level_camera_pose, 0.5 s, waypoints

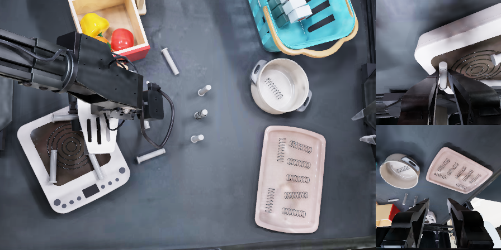R 440 540 61, -44 88 -15, 32 0 -95, 32. L -58 666 82, -36 93 -3, 8 0 -100, 10. Camera 715, 22 97 10, 98 -22 0
R610635265456588485532500405032 L485666271464593497508500400010

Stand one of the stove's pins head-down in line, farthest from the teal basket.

L490651266492600495499495400000
